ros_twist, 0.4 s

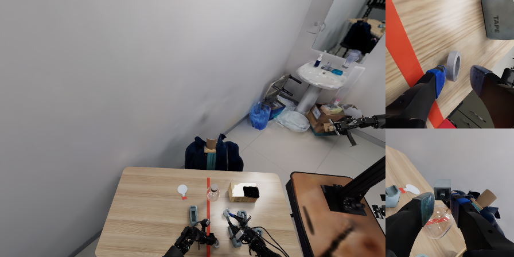R 292 -105 198, 64 75 18, 54 -60 59, 17. L 200 -39 33, -1 -70 -71, -18 -70 69, 27. Camera -69 66 1278, 68 4 -73, 6 -100 -1

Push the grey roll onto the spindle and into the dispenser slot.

right_twist: {linear: {x: 0.000, y: 0.000, z: 0.000}, angular: {x: 0.00, y: 0.00, z: 0.00}}
right_gripper: {position: 0.003}
left_twist: {linear: {x: 0.001, y: 0.053, z: 0.033}, angular: {x: 0.01, y: -0.04, z: -0.03}}
left_gripper: {position: 0.027}
